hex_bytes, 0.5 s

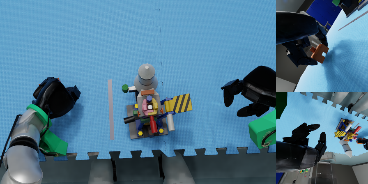R 221 852 223, -32 93 -18, -78 -15 61, 23, tips -2 68 133, -3 98 132, -43 38 56. L -224 995 288, -37 75 54, -89 -12 -43, 56, tips 8 -53 136, 5 -116 137, -37 -38 67. Camera 1040, 0 96 29, 100 0 0

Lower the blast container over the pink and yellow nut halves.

800800800800800800B808008008008008008008008008007A68367C181F8167FEE57800800800800800800800800800
